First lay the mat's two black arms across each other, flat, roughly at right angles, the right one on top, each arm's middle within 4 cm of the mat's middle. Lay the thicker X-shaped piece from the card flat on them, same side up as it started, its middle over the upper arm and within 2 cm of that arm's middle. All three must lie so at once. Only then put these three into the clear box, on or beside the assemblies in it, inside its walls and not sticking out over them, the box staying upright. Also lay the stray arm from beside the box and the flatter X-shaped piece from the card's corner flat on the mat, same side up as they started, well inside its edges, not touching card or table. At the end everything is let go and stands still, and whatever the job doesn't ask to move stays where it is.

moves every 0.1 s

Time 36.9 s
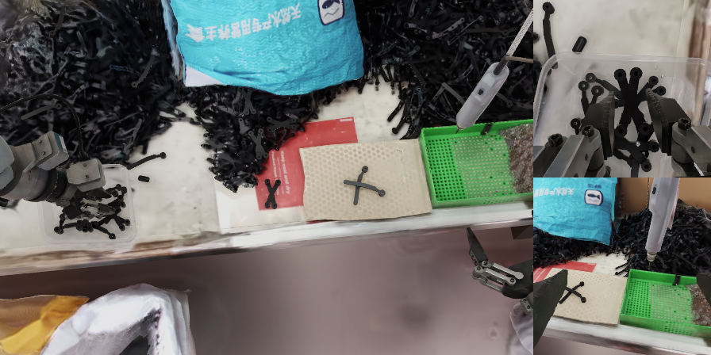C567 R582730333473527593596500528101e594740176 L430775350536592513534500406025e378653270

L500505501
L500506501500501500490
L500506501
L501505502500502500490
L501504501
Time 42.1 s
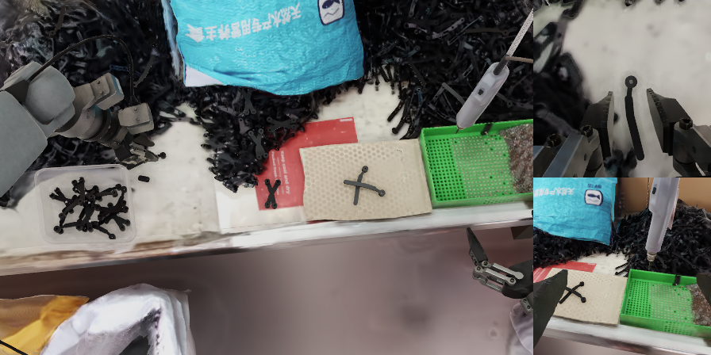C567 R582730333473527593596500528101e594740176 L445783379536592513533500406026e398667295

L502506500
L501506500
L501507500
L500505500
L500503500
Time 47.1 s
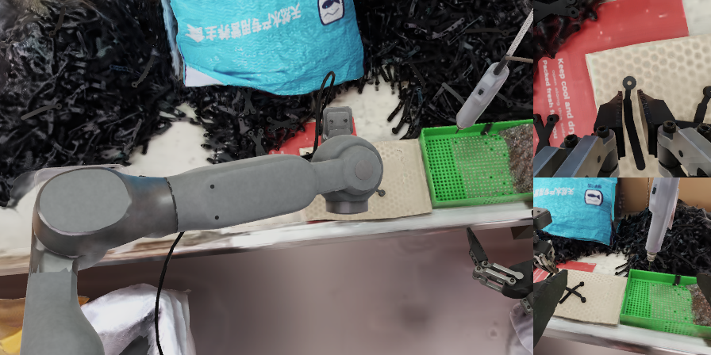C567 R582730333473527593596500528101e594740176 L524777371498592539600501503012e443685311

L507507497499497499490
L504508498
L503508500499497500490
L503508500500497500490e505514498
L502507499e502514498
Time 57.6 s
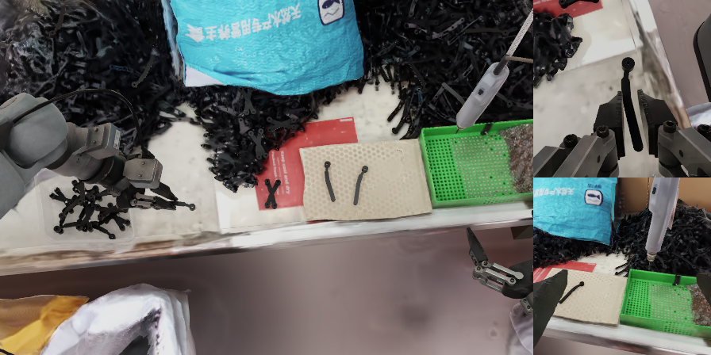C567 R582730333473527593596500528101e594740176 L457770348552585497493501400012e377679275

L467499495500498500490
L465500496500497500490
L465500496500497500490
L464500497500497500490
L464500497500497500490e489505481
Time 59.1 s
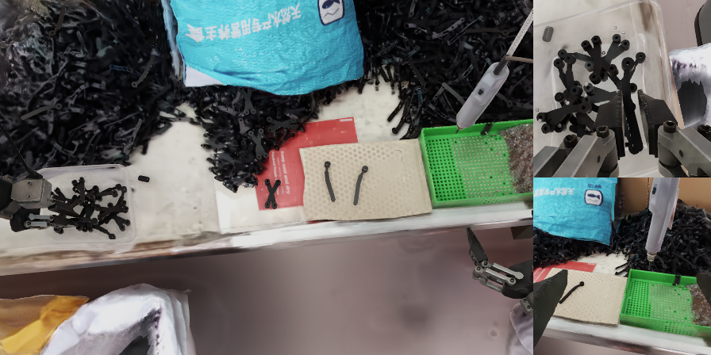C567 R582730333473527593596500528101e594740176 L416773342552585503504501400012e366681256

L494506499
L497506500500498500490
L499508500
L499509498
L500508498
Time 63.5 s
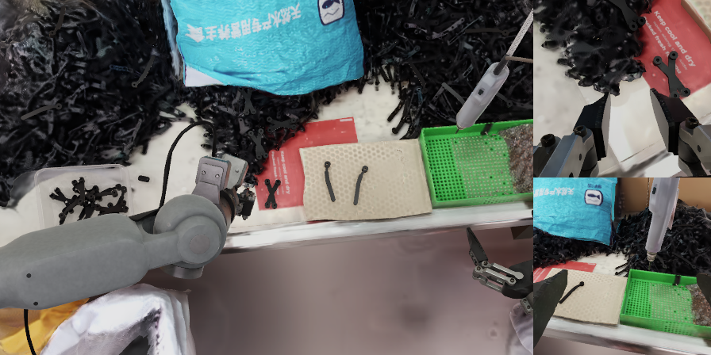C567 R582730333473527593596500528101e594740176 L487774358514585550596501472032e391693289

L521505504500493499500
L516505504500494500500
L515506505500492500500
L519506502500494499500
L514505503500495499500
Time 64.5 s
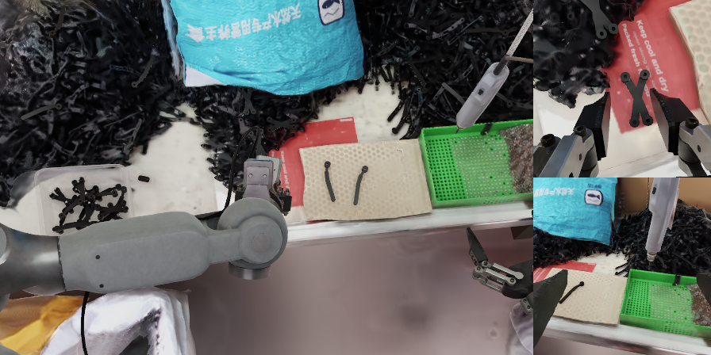C567 R582730333473527593596500528101e594740176 L498779360505585552600501490032e407700298

L506505501500497500500e511496506
L505503501e509493506
L502500502
L500499502
hold
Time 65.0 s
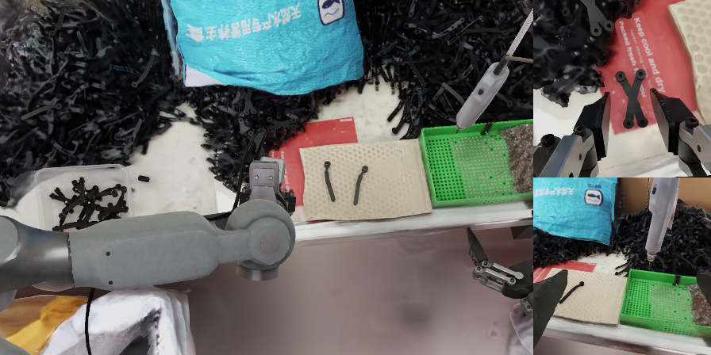C567 R582730333473527593596500528101e594740176 L499781361503585552600501492032e410699300

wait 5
L502505500499499500500
L502509500497499500500
L501510499497500500500
L500508500
L501508500498500500500
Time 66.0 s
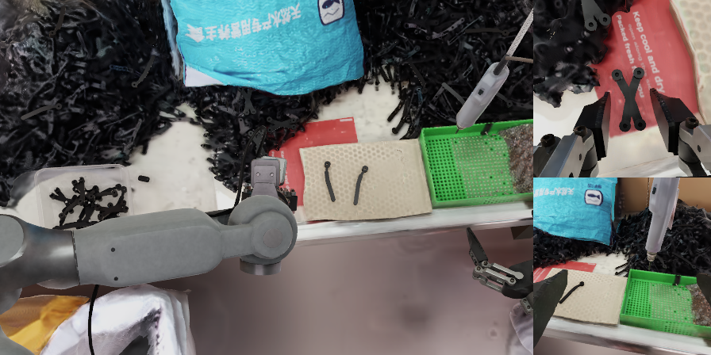C567 R582730333473527593596500528101e594740176 L500783361503587549600500493032e411700300

L500509500e504497503
L500507500e504495503
L499504500
L500503500
hold
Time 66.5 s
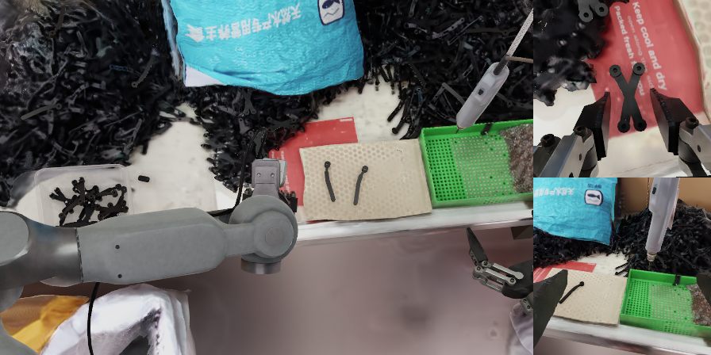C567 R582730333473527593596500528101e594740176 L500786361503588548600500493032e412699301

hold
L500501500499500501483
L500500500499500501483
L500500500500500500488
L500500500500500500490
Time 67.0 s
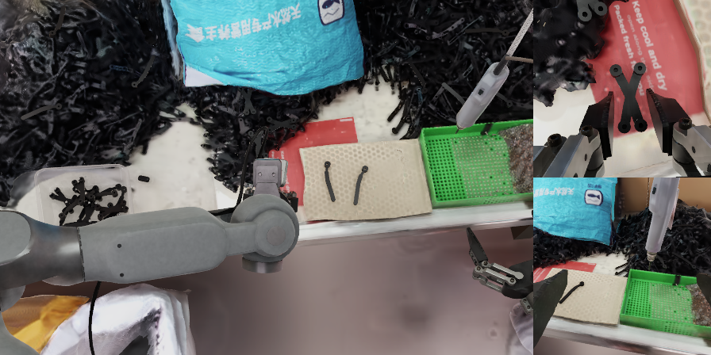C567 R582730333473527593596500528101e594740176 L500787361503588548600501493026e413698301

L499500500500500500490
L499500500500500500490
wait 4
L500492500
L500483500500502500490
L505472501500506500490
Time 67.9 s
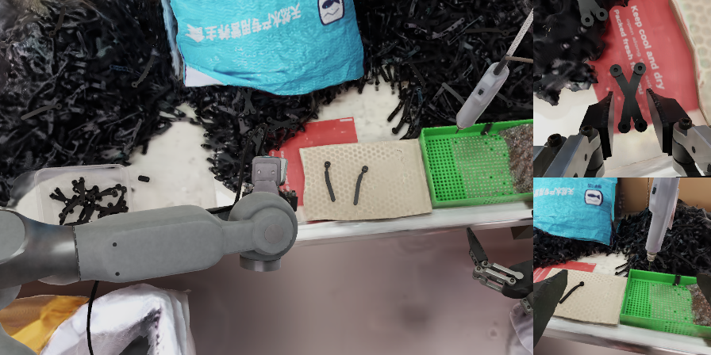C567 R582730333473527593596500528101e594740176 L500783360504588547600501490026e412697301

L508467502501509500490
L522476503501511499490
L531488502500511499490
L536497501500510500490
L536499503501510500490
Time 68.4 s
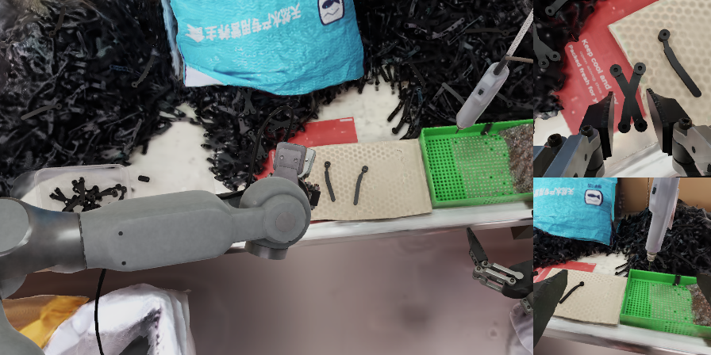C567 R582730333473527593596500528101e594740176 L514775361514588546596500472026e416692304

L536500504501510500490e523506507
L534501504500510501490e523506506
L536501502499510500490
L536500503500510500490
L535500504501510500490
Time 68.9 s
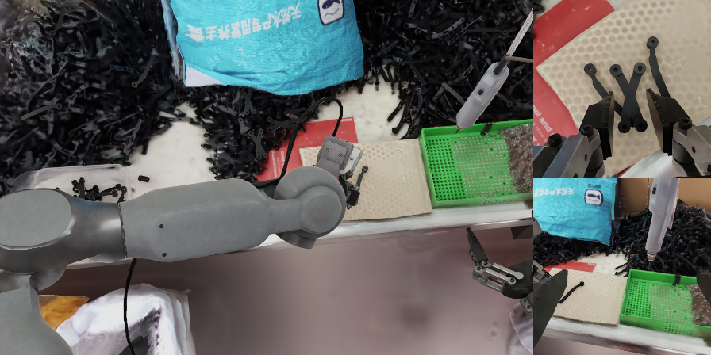C567 R582730333473527593596500528101e594740176 L532776362522588542588500453026e427693308

L535501504501510500490
L534502504500509500490
L532501504500509501490e528487505
L520500504501505501490e520483505
L514501505501504501490
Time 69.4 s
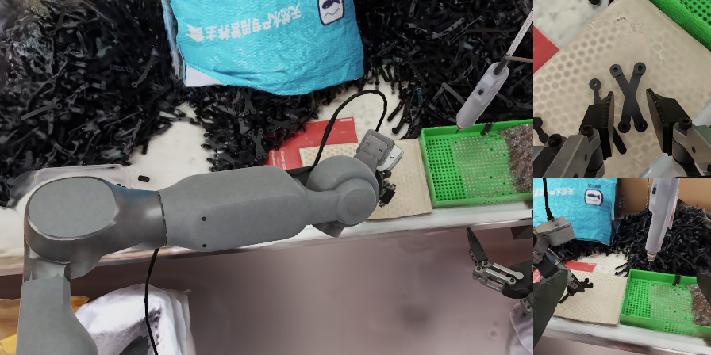C567 R582730333473527593596500528101e594740176 L547776363528588538581500441026e439690310

L515504504500505500490
L516503503501505501490
L513503503501504501490e515488502
L509502501e512485502
L502503504501501501490
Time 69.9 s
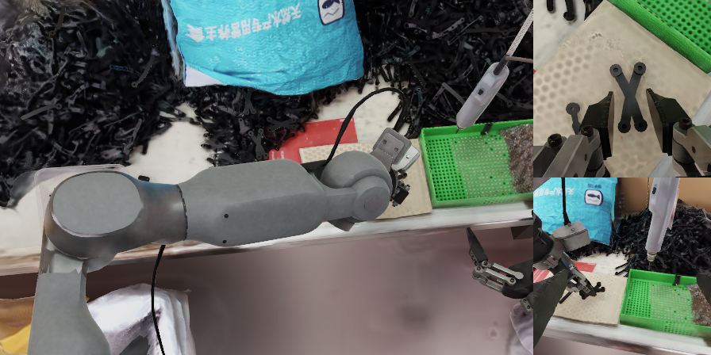C567 R582730333473527593596500528101e594740176 L554777364531588537576500435026e445687311

L501506503500502500490
L502507502
L501508501500502501490
L502507500e507493500
L501506500e506492501
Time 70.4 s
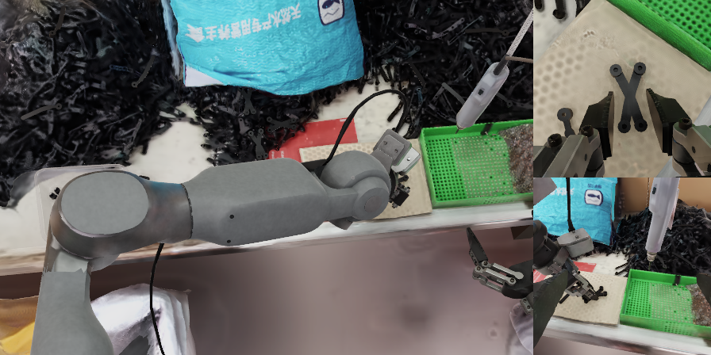C567 R582730333473527593596500528101e594740176 L555781364532588535574500433026e447686311

L499504503
L499503502501500500514
L500501501500500500513
L501501499500500500510
hold
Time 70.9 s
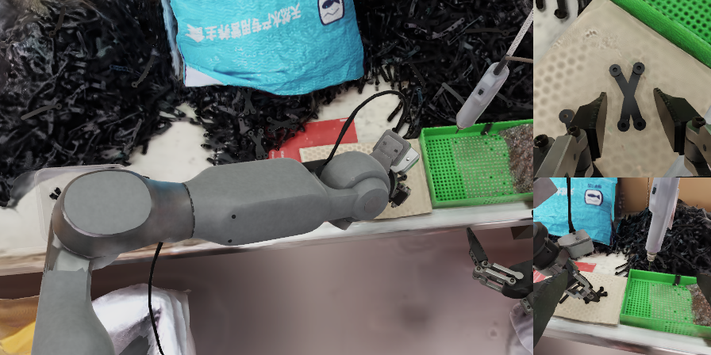C567 R582730333473527593596500528101e594740176 L555781364532588536574501433037e447685311

hold
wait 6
L499494500500499500500
L499488500500498500500
L495483502499493501495
L488482504498487502495
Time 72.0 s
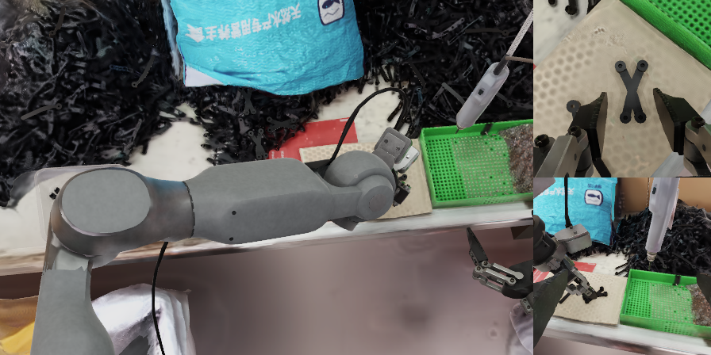C567 R582730333473527593596500528101e594740176 L552778364527589537579501439035e447684311

L484487503497486502492
L484492502497487501494
L489496502499492500500
L491498502499494500500
L489500501498493501500
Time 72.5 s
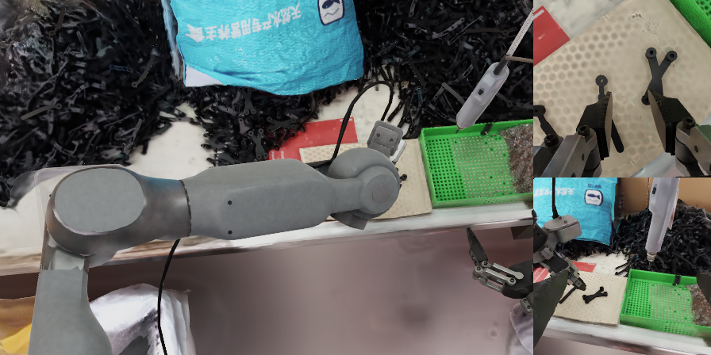C567 R582730333473527593596500528101e594740176 L546776364518591537589501454029e447683311

L489500502498492500500
L492499503499494500500
L494499502500496500500
L495500502499496500500
L494501501498496500500
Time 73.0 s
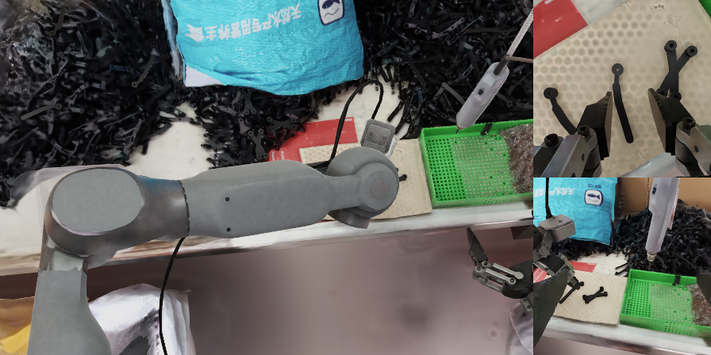C567 R582730333473527593596500528101e594740176 L542776364514592536593501463029e446684311

L493501503499495500500
L494500503500495500500e497509499
L496500502e497508499
hold
L500498502
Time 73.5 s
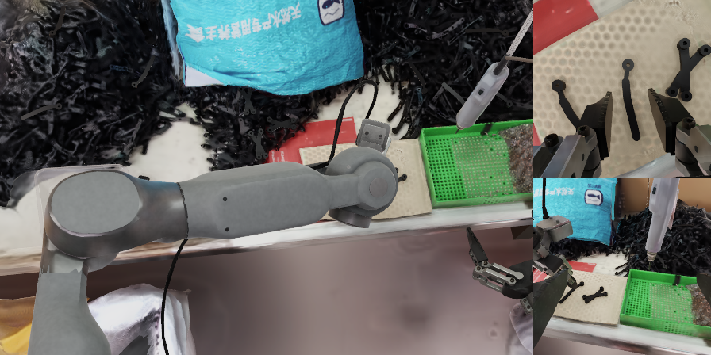C567 R582730333473527593596500528101e594740176 L540777364512592536595501467029e445686311

L500498502
L500498502
L499499502
hold
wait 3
L501504500
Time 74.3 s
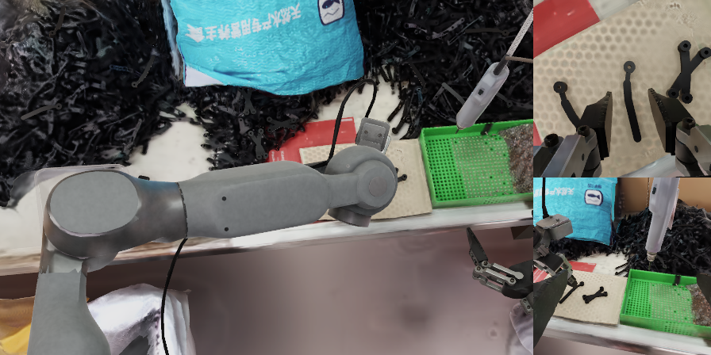C567 R582730333473527593596500528101e594740176 L540777365512592537595501468029e445686311

L501508500
L501509499
L500509498
L500509499
L500509499
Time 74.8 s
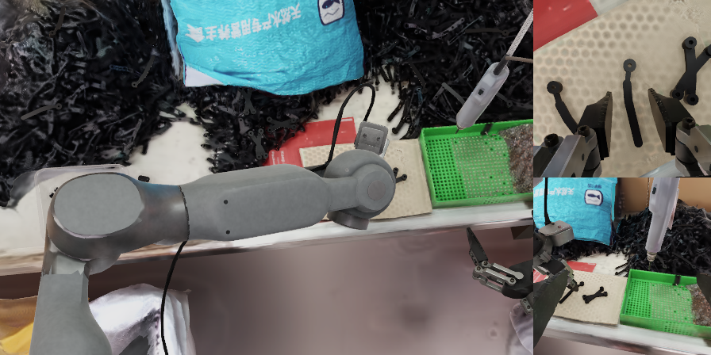C567 R582730333473527593596500528101e594740176 L540780365512592537595500468029e446688311

L500506499e500510499
L501504499e500510499
L501504498
L499503500
hold
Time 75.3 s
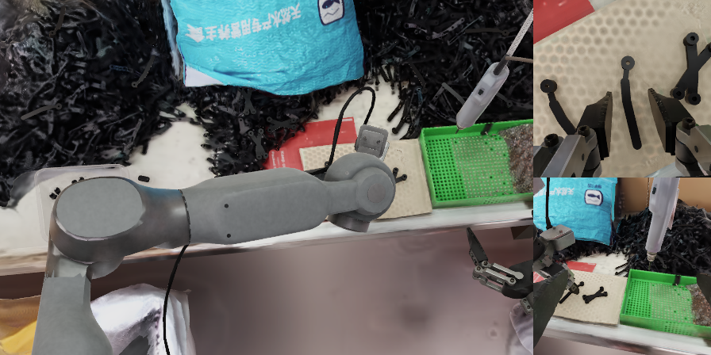C567 R582730333473527593596500528101e594740176 L540782365512592537595500468029e446691310

L500501500499500500478
L500501500499500500478
L500501499500500500486
hold
hold
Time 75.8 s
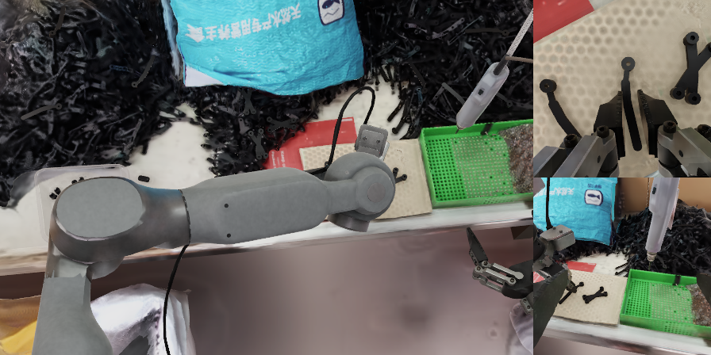C567 R582730333473527593596500528101e594740176 L540782365512592536595500468012e446691310

hold
hold
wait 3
L500492500500501500490
L499484500
L488478500500505500490
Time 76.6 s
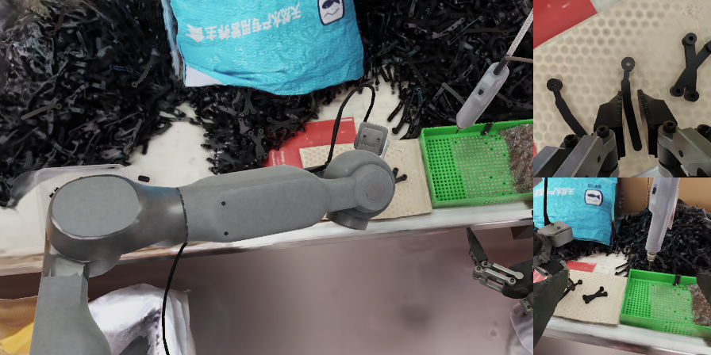C567 R582730333473527593596500528101e594740176 L539779364513592536594501466012e443689310

L479478499500508500490
L469486499500509500490
L468492496500509499490
L465497495500509500490
L465497495500509501490
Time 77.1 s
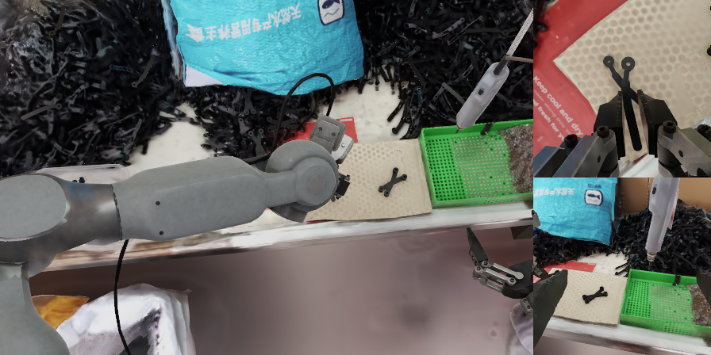C567 R582730333473527593596500528101e594740176 L523774363518592534587500451012e425683308

L466497495500509500490
L465496495500509500490e466476490
L464497495500508500490e469472489
L463496497501508501490
L462498496500508501490
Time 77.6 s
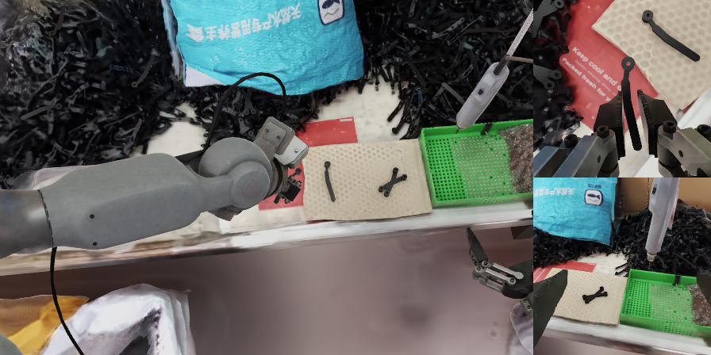C567 R582730333473527593596500528101e594740176 L506773360524592531579500438012e408675301

L464498495500509501490
L464497496500509500490e475477484
L465497496500508500490e478474484
L461496499501508501490
L463497497500508501490
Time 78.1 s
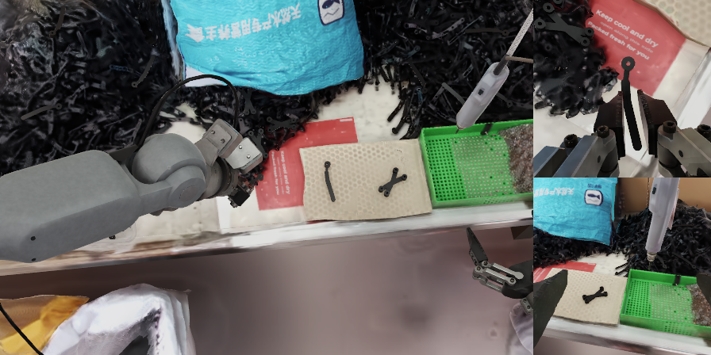C567 R582730333473527593596500528101e594740176 L488772358528592527567501426012e394667292

L463498496499507501490
L464497496499508500490e484480483
L463497497500508500490e487476483
L461497499501507501490
L462497499500507501490
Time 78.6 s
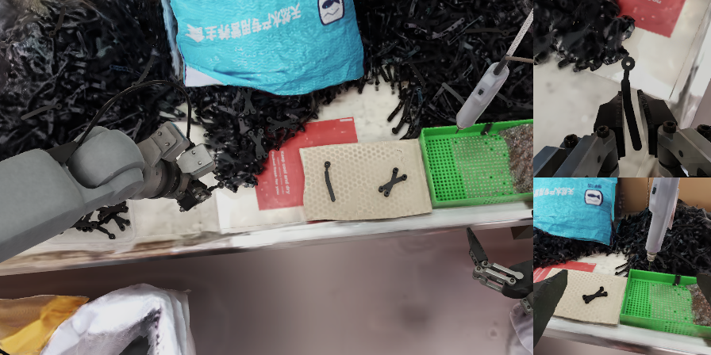C567 R582730333473527593596500528101e594740176 L470771354532592521555500416012e386660282

L463497499500507500490
L463497500501507500490e492484485
L462498499500507500490e494483486
L460498499500508501490
L461498500501507501490
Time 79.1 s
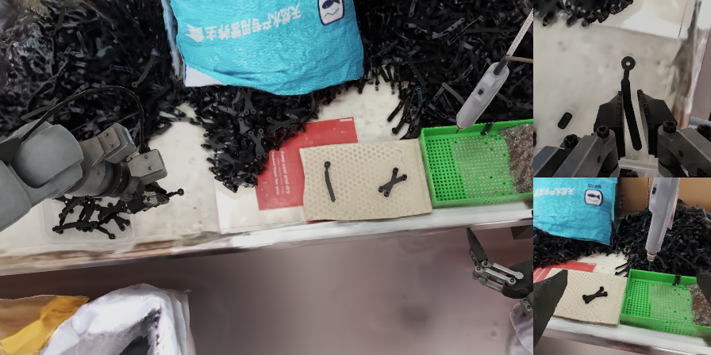C567 R582730333473527593596500528101e594740176 L454771352535592516542500409012e381655275

L462498500501507501490
L463498499500507500490
L462499500500507500490
L462499500500507500490
L462499500501507500490
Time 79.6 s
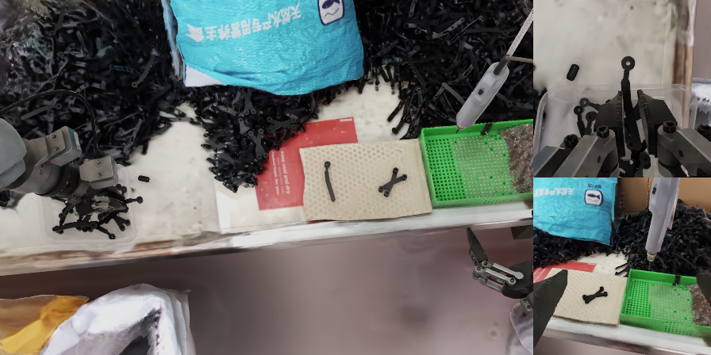C567 R582730333473527593596500528101e594740176 L434771349537592510526500403012e377655269

L462499501501507501490e490509490
L462500500500507501490e491510491
L468499501500506499490
L478499502501504500490
L483505502501503500490
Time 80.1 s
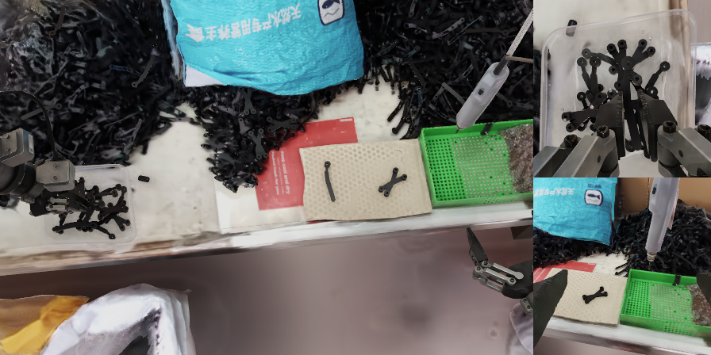C567 R582730333473527593596500528101e594740176 L419771348538592506514501401012e374658266

L486509499500504500490
L484511499499504501490
L488508500500503500490
L493508502500502500490
L497508501
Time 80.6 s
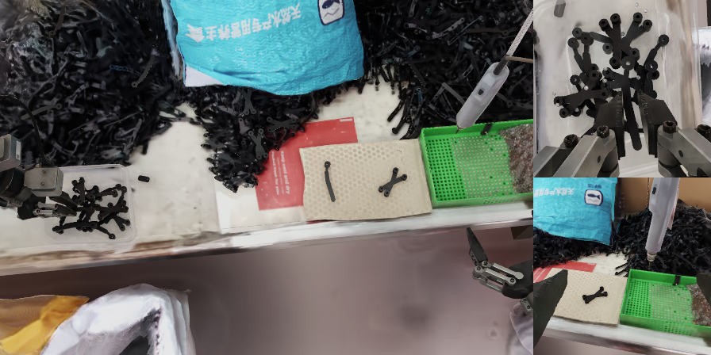C567 R582730333473527593596500528101e594740176 L414776347538592504508501400012e374661268

L499507501500502501490
L500506501
L500506501e499506501
L500505501e499507501
L501504502
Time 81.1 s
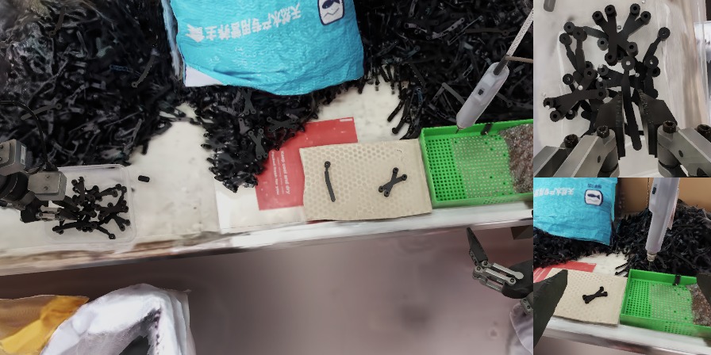C567 R582730333473527593596500528101e594740176 L414779347538593503506501400012e375662269

L500502502500500500514
L500500502500500500509
L501498503501500500507
L501498502
L501498501
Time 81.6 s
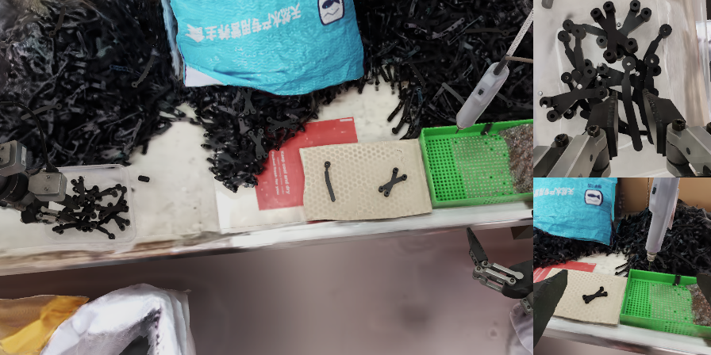C567 R582730333473527593596500528101e594740176 L414780347538593503506501400020e375663269

L500498502
L501499502
L500499501
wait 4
L500494500
L500488500
L501479500
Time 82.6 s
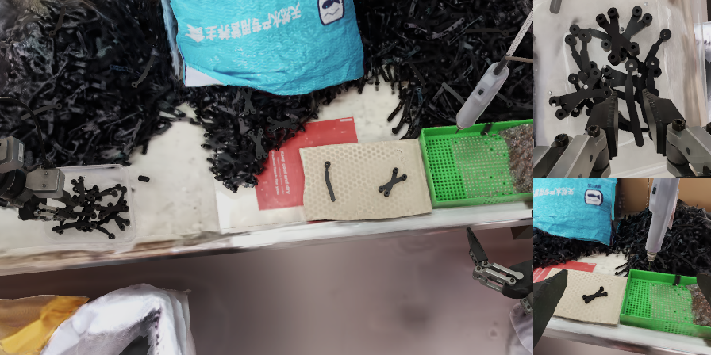C567 R582730333473527593596500528101e594740176 L414777347538593504506501400020e374662268

L501474499
L501472498500501499515
L500472496500501499515
L500473495500500500521
L500473493500500500513e491500483
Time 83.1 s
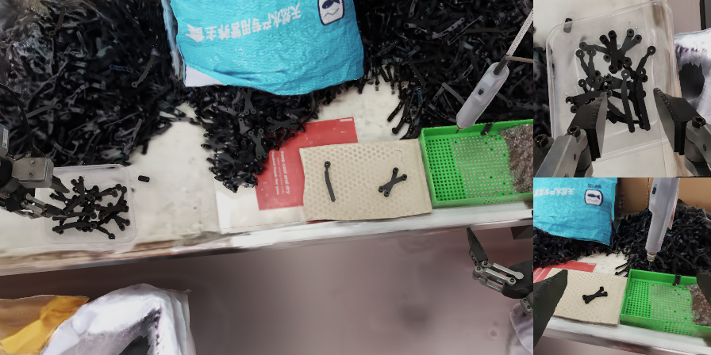C567 R582730333473527593596500528101e594740176 L414763346538592503506501400037e372658262

L501478492500500500508e491502484
L502481495
L502489497
L501496499
hold
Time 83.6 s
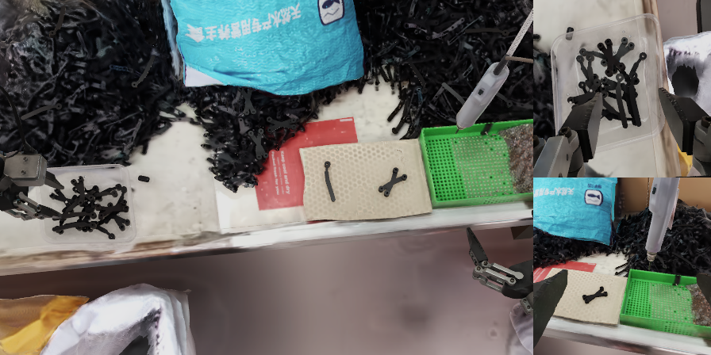C567 R582730333473527593596500528101e594740176 L414756344538592503506501400045e370658257

hold
hold
hold
hold
hold
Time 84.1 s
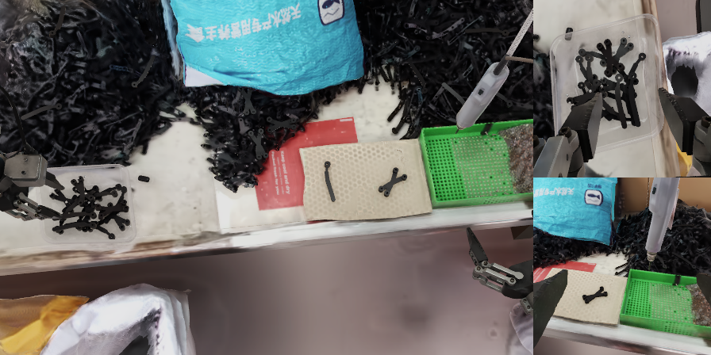C567 R582730333473527593596500528101e594740176 L414756344538592503506501400045e370658257

hold
hold
hold
hold
hold
